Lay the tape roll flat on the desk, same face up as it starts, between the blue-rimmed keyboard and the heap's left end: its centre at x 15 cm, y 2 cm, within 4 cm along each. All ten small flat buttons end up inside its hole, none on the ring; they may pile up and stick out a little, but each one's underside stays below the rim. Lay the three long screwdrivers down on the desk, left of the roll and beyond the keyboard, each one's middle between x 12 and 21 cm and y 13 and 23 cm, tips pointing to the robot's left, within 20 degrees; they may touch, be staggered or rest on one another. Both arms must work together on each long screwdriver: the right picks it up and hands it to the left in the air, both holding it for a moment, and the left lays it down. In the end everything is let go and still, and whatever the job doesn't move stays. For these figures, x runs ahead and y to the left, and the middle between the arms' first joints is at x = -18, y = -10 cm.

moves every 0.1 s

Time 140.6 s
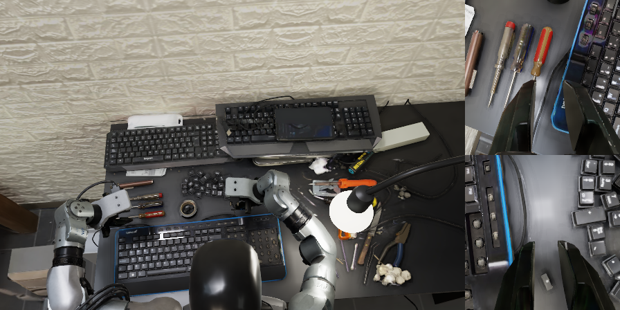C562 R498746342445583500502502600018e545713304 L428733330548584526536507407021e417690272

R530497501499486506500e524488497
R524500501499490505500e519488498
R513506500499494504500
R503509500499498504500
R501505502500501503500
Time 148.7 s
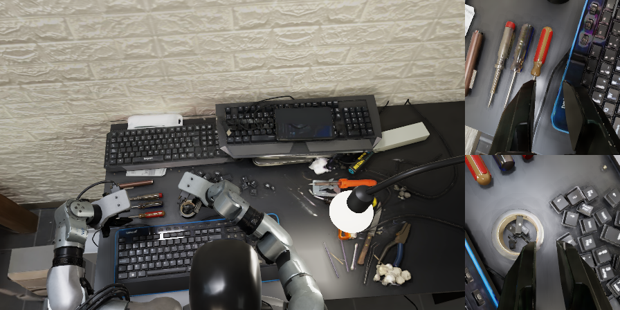C562 R470746347447581524538497592015e521710306 L428733330548584526536507407021e417690272

R545503514501477494500
R547502515501477493500
R553501519501481489500
R557500522502485486500
R556499522503491483500
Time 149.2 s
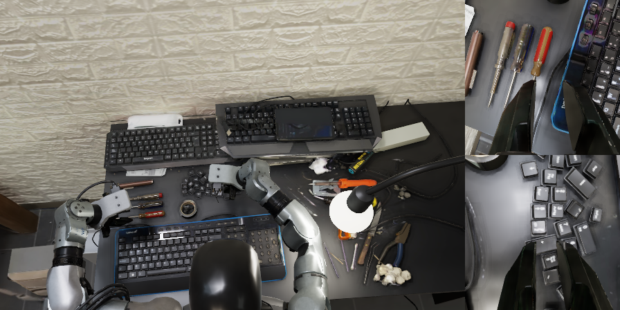C562 R491746355455588512509491599015e534703310 L428733330548584526536507407021e417690272

R553499522504495482500
R543500517503498485500
R536502515502500488500
R524507509501501493500
R514512505500502497500
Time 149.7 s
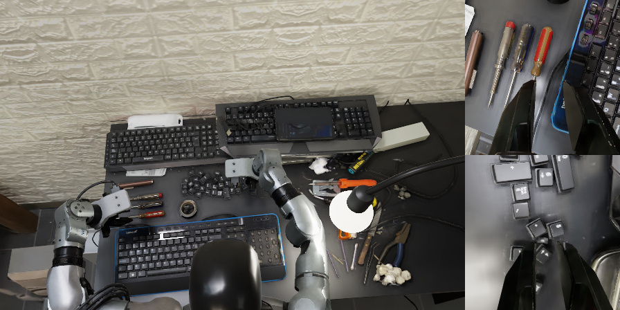C562 R505747361471595514501485599015e534699311 L428733330548584526536507407021e417690272

R506509502
R505506502
R505502502
R504501501
R504500501
